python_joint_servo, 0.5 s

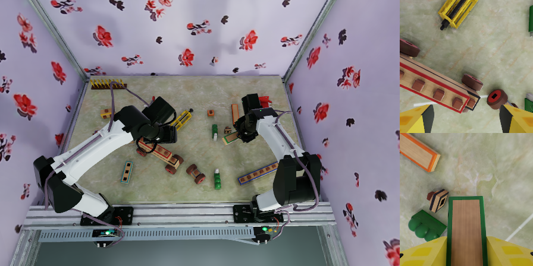R joints 8 87 65 -51 -2 68, 319 -249 110, 28 8 -96, -82 -50 -28, 31. L joints -45 89 87 -68 -5 -44, 253 69 196, 29 -18 -94, -4 -98 17, 57. Camera -121 -44 912, 48 -3 -88, -2 -100 2
right.servo_j([0.146, 1.517, 1.129, -0.892, -0.040, 1.193])
right.gripper.move(0.031)
left.servo_j([-0.789, 1.558, 1.510, -1.180, -0.084, -0.759])
left.gripper.move(0.057)

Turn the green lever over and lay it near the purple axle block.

right.servo_j([0.232, 1.565, 1.219, -1.007, -0.338, 1.312])
right.gripper.move(0.000)
left.servo_j([-0.834, 1.499, 1.508, -1.068, -0.034, -0.498])
left.gripper.move(0.058)
